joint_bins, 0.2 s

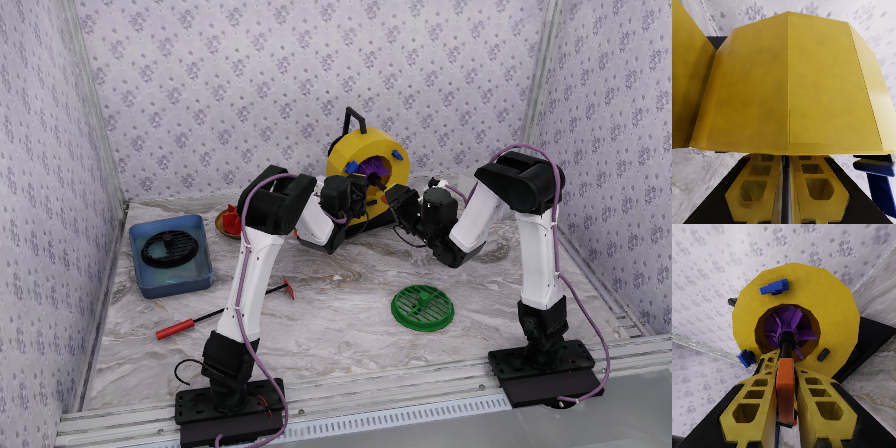R joints 32 106 34 73 15 63, 414 -91 174, 95 31 2, 15 -42 -90, 13. L joints -39 124 65 59 -8 -91, 481 -34 172, 87 -49 0, 1 1 100, 4. Camera -735 226 941, 80 -13 -58, -16 -99 0

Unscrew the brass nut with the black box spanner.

129 128 128 128 130 46 0 128 128 128 128 128 128 0
